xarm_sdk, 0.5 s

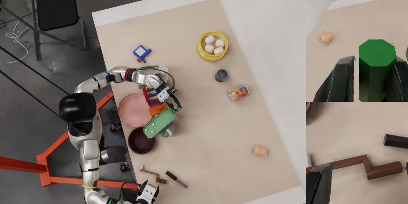R 224 -331 140, 51 59 -63, 75 -66 -1, 50. L 416 -35 240, 48 -84 -25, -84 -36 -41, 18. Camera 224 -340 1413, 7 29 -95, 97 -24 0
right.set_servo_cartesian([224.3, -330.8, 139.9, -179.4, -50.8, 48.4])
right.set_gripper_position(511)
left.set_servo_cartesian([415.7, -35.1, 240.1, -121.5, -60.9, -121.8])
left.set_gripper_position(181)

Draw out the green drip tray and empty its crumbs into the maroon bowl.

right.set_servo_cartesian([224.4, -330.8, 140.0, -179.4, -50.8, 48.4])
left.set_servo_cartesian([359.4, -59.4, 250.6, -107.6, -45.2, -133.0])
left.set_gripper_position(0)
